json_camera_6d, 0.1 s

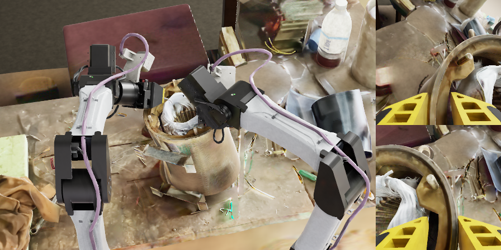R 76 -37 1373, 9 -10 99, 100 4 -8, 26. L -75 -73 1444, 68 1 73, 73 10 -68, 22. Camera 1261, 0 -67 -74
{"right": {"position": [0.076, -0.037, 1.373], "rotation": [0.036, -0.994, -0.100, 0.996, 0.044, -0.081], "gripper": 0.026}, "left": {"position": [-0.075, -0.073, 1.444], "rotation": [0.079, -0.995, -0.061, 0.728, 0.100, -0.678], "gripper": 0.022}}

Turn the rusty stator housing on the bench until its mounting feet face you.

{"right": {"position": [0.070, -0.030, 1.378], "rotation": [-0.152, -0.987, -0.053, 0.988, -0.152, 0.004], "gripper": 0.000}, "left": {"position": [-0.090, -0.054, 1.431], "rotation": [-0.083, -0.992, 0.090, 0.764, -0.121, -0.634], "gripper": 0.000}}
